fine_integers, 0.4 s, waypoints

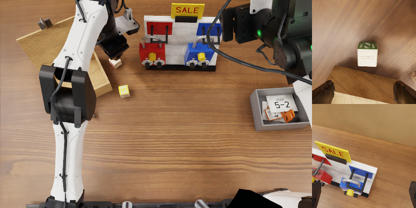R 419 -163 358, 77 22 -60, 27 -96 0, 90. L 478 162 94, 3 3 -100, -76 -64 -4, 59. Camera 12 24 910, 33 0 -94, -2 -100 -1
41900,-16322,35840,-26842,-3694,-13339,8993,47775,16237,9353,-28158,13106,-178,5878

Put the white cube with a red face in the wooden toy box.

41892,-16321,35817,-26855,-3696,-13312,9118,47841,15825,7829,-27922,13834,564,5774
